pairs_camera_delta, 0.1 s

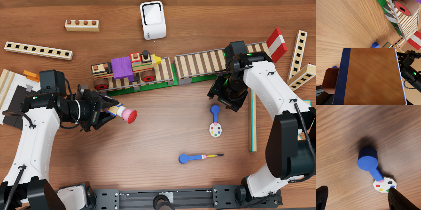R 202 -9 873, -16 37 92, 86 51 -5, 57. L -131 14 775, 76 -2 65, 32 -86 -40, 42. Camera 910, 1 -31 -95

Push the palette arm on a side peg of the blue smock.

R: position x=+4 y=+2 z=+13 rotation rx=-0.2 ry=+0.7 rz=+0.3 grip=-1 | L: position x=+0 y=+0 z=+0 rotation rx=+0.0 ry=-0.1 rz=+0.0 grip=-42
